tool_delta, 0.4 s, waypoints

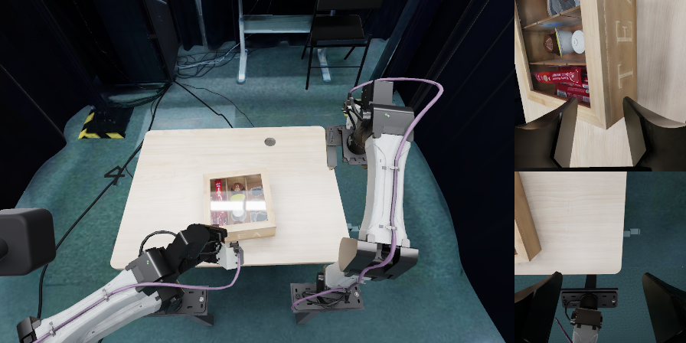R 235 586 417, 0 90 43, 100 -1 2, 86. L -132 775 293, 52 64 57, 2 66 -75, 49. Camera 884, -1 83 56, 100 1 0

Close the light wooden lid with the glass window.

R500500500500500500501 L504473450510497498501
